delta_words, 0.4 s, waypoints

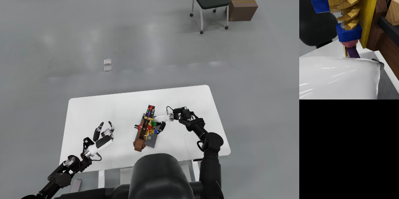R -1 1107 389, -43 48 -76, -87 1 50, 75, tips -63 118 188, -70 206 193, -55 135 143, -77 133 138, -98 136 136. L -243 813 331, 1 -58 82, 88 40 27, 24, tips 25 135 191, 30 177 202, 30 137 150, 52 135 148, 72 138 148. Camera 1229, -2 87 50, 100 2 0

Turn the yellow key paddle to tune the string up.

R left 2 up 3 away 2 tipaway 0 open 5t500500500i500499500 L right 0 tipaway 0 open 2t500500500i500499500
